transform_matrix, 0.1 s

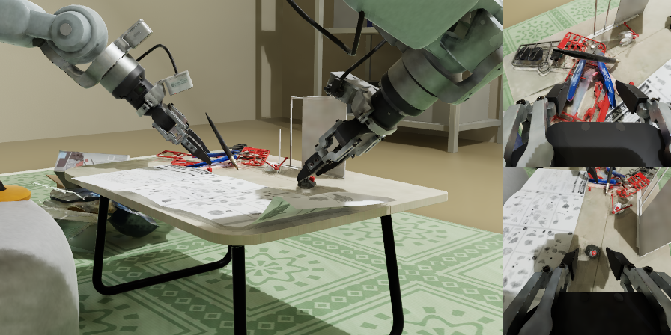R 522 -106 24, -22 71 -67, 96 29 0, 45. L 493 140 15, 62 -33 -71, -49 -87 -3, 73. Camera -53 -805 198, 55 82 -18, 83 -56 0
right matrix: -0.195 0.956 -0.220 0.522 0.638 0.294 0.711 -0.106 0.745 -0.002 -0.667 0.024; gripper: 0.045
left matrix: 0.605 -0.494 0.625 0.493 -0.366 -0.869 -0.333 0.140 0.708 -0.027 -0.706 0.015; gripper: 0.073

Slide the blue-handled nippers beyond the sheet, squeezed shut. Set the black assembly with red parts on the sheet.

right matrix: -0.199 0.955 -0.219 0.520 0.639 0.296 0.710 -0.101 0.743 0.002 -0.669 0.014; gripper: 0.034
left matrix: 0.600 -0.502 0.623 0.491 -0.371 -0.865 -0.339 0.136 0.709 -0.027 -0.705 0.016; gripper: 0.051
